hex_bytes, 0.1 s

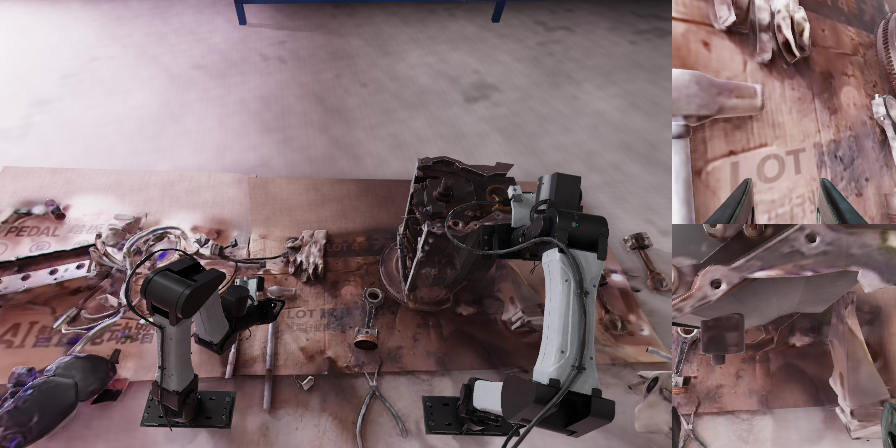R 338 667 402, 1 89 45, 100 0 -2, 98. L -197 1020 425, 54 62 57, 81 -57 -13, 31. Camera 1134, -2 82 57, 100 2 0

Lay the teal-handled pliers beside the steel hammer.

8008008008008008000007289128137F97628B17D4
